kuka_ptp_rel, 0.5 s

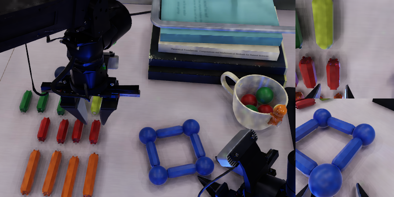R joints 17 105 17 61 -32 -16, 299 -109 8, 54 73 -42, 80 -59 -1, 49. L joints -26 127 108 -74 2 -28, 364 112 42, -12 -1 -99, 3 -100 1, 28. Camera -41 -26 609, 63 6 -77, 10 -100 0

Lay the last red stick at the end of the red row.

R: PTP_REL {A1 -3.68, A2 -6.15, A3 -3.46, A4 -3.43, A5 -3.10, A6 -1.89}
R: GRIP(49.5)
L: PTP_REL {A1 -2.06, A2 -21.02, A3 -19.84, A4 10.26, A5 -7.04, A6 -1.86}
L: GRIP(69.4)
